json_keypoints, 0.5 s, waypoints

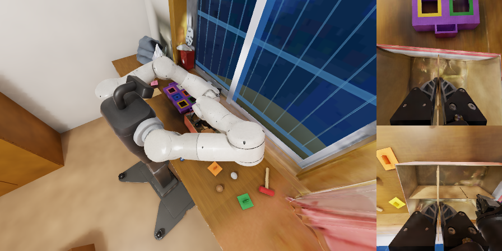R 358 -181 175, 30 -8 -95, 27 96 0, 3. L 433 -48 94, 6 21 -97, 96 -27 0, 3. Camera -110 -435 913, 41 40 -82, 70 -71 0
{"right": {"points": [322.4, -171.6, 289.7, 354.9, -192.2, 175.4, 361.0, -170.0, 175.5]}, "left": {"points": [425.4, -73.3, 210.8, 443.8, -50.7, 93.9, 421.9, -44.6, 93.8]}}

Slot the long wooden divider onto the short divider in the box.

{"right": {"points": [323.0, -171.6, 284.4, 356.3, -191.2, 170.4, 361.7, -171.9, 170.4]}, "left": {"points": [424.0, -73.1, 207.7, 441.2, -50.3, 90.7, 421.9, -44.8, 90.7]}}
